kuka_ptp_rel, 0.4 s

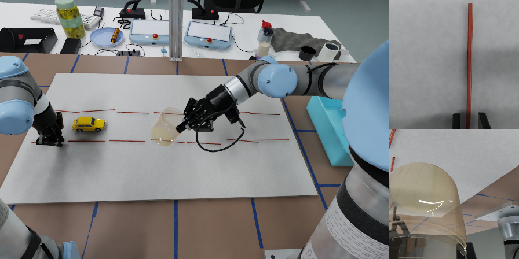R joints 91 -74 111 -94 -36 50, 429 -16 170, -33 80 -50, -92 -38 0, 4. L joints -71 -106 -125 -40 89 -66, 481 397 29, 0 0 -100, 100 -8 0, 18. Camera 4 2 711, 61 -9 -79, -5 -100 7

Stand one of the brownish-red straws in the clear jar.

R: GRIP(0.0)
L: PTP_REL {A1 0.06, A2 -0.92, A3 -0.37, A4 1.30, A5 0.00, A6 0.06}
L: GRIP(18.1)
